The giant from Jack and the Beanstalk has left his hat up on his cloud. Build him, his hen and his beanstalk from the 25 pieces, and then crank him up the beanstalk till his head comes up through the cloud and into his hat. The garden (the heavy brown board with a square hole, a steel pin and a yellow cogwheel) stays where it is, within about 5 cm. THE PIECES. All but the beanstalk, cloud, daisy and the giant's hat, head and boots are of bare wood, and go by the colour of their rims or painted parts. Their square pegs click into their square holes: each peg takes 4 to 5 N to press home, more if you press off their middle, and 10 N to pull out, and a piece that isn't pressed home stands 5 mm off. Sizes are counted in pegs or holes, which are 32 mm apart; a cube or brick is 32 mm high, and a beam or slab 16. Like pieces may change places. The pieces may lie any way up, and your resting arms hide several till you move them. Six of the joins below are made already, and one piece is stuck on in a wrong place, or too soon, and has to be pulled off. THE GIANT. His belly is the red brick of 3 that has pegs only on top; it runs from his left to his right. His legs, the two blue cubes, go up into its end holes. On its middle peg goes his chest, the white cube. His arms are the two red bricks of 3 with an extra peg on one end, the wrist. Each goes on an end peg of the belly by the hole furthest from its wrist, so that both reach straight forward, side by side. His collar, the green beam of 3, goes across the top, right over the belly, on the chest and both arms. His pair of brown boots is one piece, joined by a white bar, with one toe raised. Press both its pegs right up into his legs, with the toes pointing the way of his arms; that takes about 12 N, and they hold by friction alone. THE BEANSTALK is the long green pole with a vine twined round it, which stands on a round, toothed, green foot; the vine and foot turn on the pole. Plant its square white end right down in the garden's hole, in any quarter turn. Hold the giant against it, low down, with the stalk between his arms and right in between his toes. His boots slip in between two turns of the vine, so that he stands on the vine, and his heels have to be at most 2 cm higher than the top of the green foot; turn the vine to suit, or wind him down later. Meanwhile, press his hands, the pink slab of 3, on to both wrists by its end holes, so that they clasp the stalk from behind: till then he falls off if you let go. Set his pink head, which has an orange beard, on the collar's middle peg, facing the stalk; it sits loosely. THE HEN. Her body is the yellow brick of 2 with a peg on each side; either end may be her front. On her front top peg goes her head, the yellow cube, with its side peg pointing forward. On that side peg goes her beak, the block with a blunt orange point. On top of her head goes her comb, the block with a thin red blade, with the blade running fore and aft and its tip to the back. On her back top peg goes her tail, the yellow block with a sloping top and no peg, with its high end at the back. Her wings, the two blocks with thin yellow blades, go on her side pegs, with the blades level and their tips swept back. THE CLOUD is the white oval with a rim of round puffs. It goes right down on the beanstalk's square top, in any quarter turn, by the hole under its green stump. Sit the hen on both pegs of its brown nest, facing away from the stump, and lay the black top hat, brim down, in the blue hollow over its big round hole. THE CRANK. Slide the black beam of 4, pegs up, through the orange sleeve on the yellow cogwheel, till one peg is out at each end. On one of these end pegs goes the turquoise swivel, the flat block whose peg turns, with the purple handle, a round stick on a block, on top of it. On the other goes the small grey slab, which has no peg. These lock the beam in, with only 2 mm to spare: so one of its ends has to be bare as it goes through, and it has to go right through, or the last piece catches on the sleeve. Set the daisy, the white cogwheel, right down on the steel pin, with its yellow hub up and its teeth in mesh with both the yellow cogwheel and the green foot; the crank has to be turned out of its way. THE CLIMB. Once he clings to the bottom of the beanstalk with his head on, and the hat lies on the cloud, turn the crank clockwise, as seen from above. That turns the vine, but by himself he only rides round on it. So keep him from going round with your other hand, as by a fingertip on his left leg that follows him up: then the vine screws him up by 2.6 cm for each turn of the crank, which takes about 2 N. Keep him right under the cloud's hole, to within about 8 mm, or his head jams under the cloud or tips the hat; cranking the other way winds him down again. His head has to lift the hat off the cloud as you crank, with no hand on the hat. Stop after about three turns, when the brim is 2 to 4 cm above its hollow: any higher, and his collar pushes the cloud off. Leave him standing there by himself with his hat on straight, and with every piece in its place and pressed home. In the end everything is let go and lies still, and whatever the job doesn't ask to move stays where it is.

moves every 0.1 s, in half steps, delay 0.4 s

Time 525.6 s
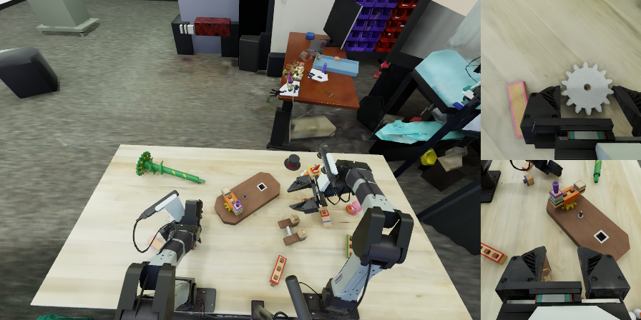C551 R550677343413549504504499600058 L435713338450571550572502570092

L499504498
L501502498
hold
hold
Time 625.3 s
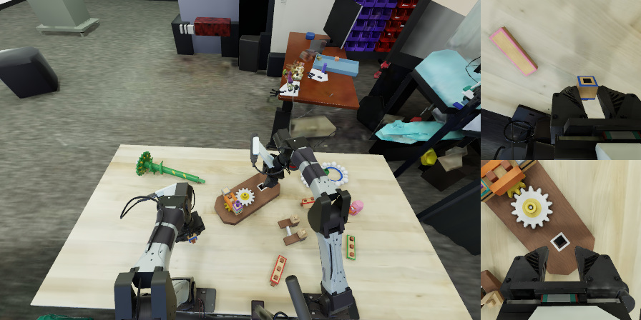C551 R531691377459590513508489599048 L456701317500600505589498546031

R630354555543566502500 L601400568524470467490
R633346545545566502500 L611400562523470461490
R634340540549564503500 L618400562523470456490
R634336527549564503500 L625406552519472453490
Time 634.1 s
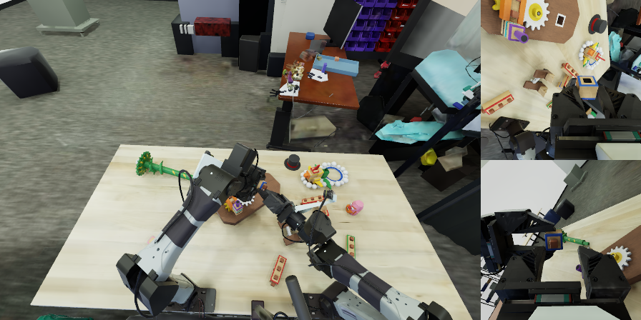C551 R522654341439498579550577541059 L520651343546577545544437563031

R514504479500496500500 L477502516504490507490
R515498483503500503500 L474504520506488510490
R514490485 L471504521507488510490
R514486487505500504500 L471504523507486510490
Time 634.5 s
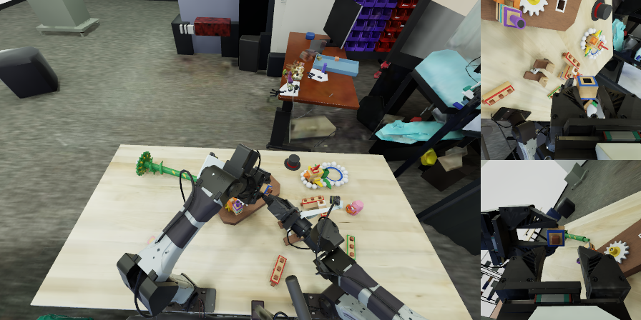C551 R525653335437498578549577541059 L524650339552576539545437563031

R513486489505500504500 L471504523507486510490
R512486493505502504500 L471504523507486510490
R512488493505502504500 L471504523507488510490
R512492495 L471502523509488511490
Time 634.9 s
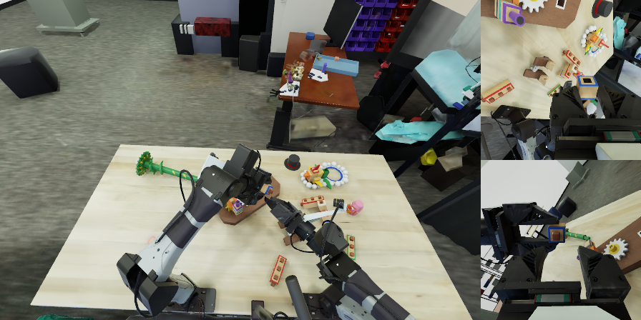C551 R526653332437497577548577542059 L524650338553576538545437563031

R509494496 L473502522507488510490
R506498500 L474502520507488510490
L473500522507488510490
L473500522507488510490
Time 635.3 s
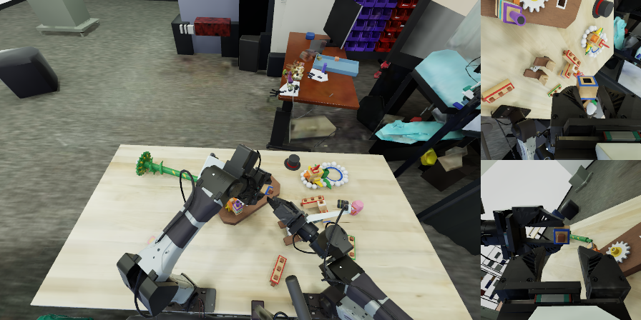C551 R528650331437494578547576544059 L524650338553576538545437564031

L473500522507488510490
L473500522507488510490
L473500522507488510490
L476500518507490510490
L481500515506492508490
R501496498 L485498510505494505490
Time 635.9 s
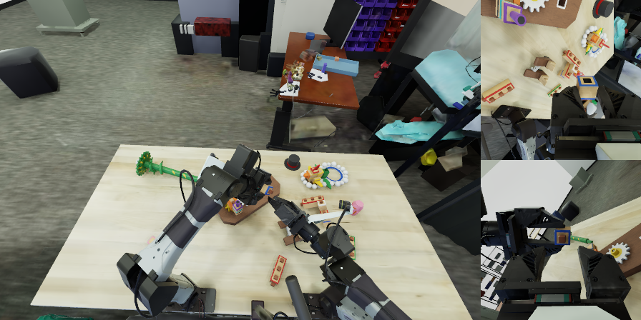C551 R529650331438493578547576544059 L524650338552576538545437564031

R501494498 L488498507503496505490
R501494498 L490498506
R501494498 L490498506
R500496500 L490498506
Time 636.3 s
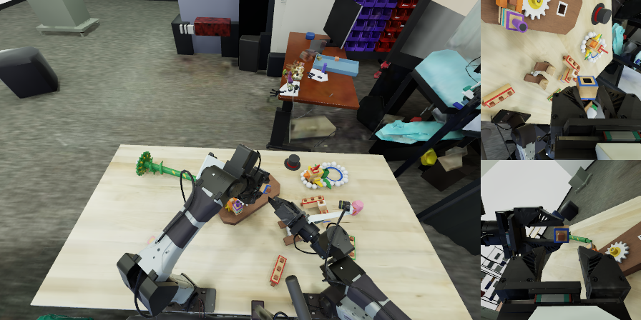C551 R529650331438494578548576544059 L523651340549577541545437564031

L490498506
L490498506
L490498506
L490498506
L492498506
L495496505
L496496505
L497498503
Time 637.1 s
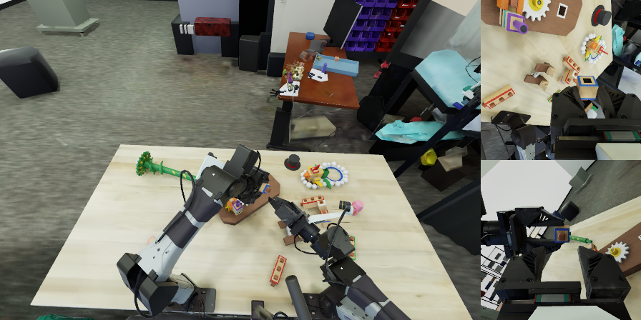C551 R529650331438494578547576544059 L522651340548577542545437564031

hold
hold
hold
hold
